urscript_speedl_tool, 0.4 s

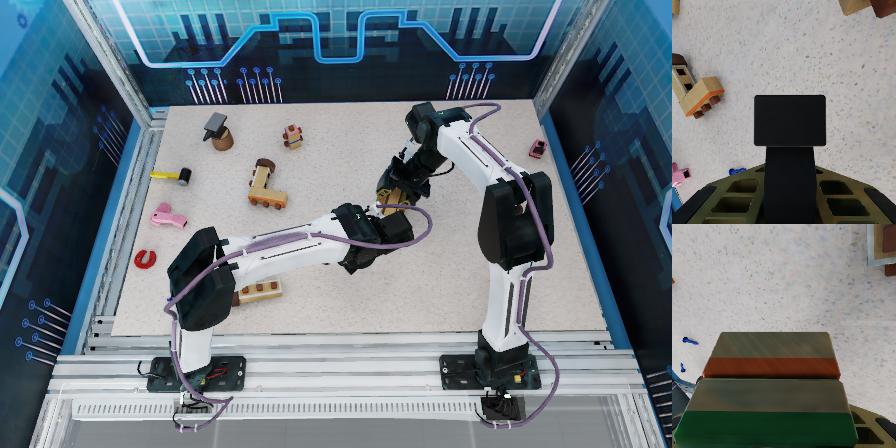R 104 810 524, -50 85 -13, 84 45 -30, 31. L -11 799 412, -21 81 54, 63 54 -57, 13. Camera 933, -2 87 49, 100 2 0

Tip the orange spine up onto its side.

speedl(in_tool([0.020, -0.008, -0.042, 0.28, -0.01, 0.42]), a=5) # right
rq_move(208) # right
speedl(in_tool([0.003, 0.002, -0.001, -0.01, 0.00, 0.00]), a=5) # left
rq_move(255) # left
